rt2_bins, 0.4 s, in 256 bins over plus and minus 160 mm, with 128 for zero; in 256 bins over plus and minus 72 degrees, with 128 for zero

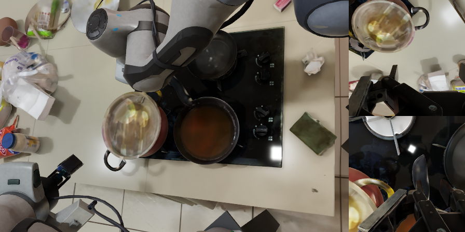R 488 63 174, 3 -4 -100, -29 -96 2, 32. L 346 389 402, 48 0 -88, -2 100 -1, 88. Camera -5 -6 963, 42 16 -90, -59 -70 -40

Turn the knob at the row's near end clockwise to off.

0 126 128 126 128 127 53 162 128 128 128 128 128 128 0
